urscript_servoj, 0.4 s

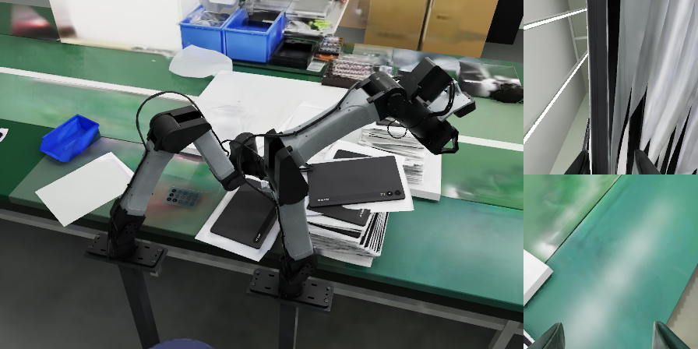R joints -56 80 106 -67 -1 0, 199 -520 375, 43 -62 -65, -82 -57 0, 45. L joints -44 124 57 75 47 91, 281 -207 154, -1 -100 9, 11 -9 -99, 23. Camera -739 -362 1007, 74 21 -64, 27 -96 0
servoj([-0.9802, 1.3936, 1.8446, -1.1622, -0.0105, -0.0051]) # right
rq_move(138) # right
servoj([-0.7645, 2.1666, 0.9880, 1.3141, 0.8158, 1.5819]) # left
rq_move(195) # left

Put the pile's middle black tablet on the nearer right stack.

servoj([-0.9793, 1.3936, 1.8446, -1.1622, -0.0105, -0.0051]) # right
rq_move(136) # right
servoj([-0.7779, 2.1738, 0.9843, 1.3491, 0.8087, 1.5814]) # left
rq_move(136) # left
